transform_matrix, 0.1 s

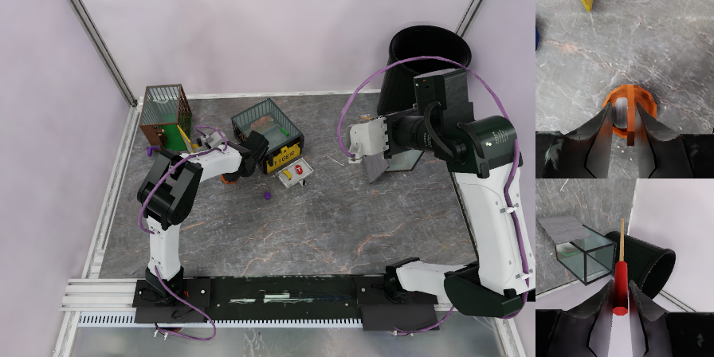R 267 -236 401, 65 33 -69, 68 16 72, 14. L 383 178 38, 51 53 -67, 72 -69 -1, 19. Camera -176 1 949, 50 4 -86, 0 -100 -4
right matrix: -0.346 0.678 0.648 0.267 0.930 0.159 0.330 -0.236 0.121 0.717 -0.686 0.401; gripper: 0.014
left matrix: 0.470 0.720 0.510 0.383 0.482 -0.694 0.535 0.178 0.739 -0.005 -0.674 0.038; gripper: 0.019

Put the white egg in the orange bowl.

right matrix: -0.347 0.678 0.648 0.267 0.930 0.160 0.330 -0.236 0.120 0.717 -0.687 0.401; gripper: 0.000
left matrix: 0.464 0.708 0.532 0.388 0.523 -0.704 0.481 0.166 0.715 0.056 -0.697 0.049; gripper: 0.000
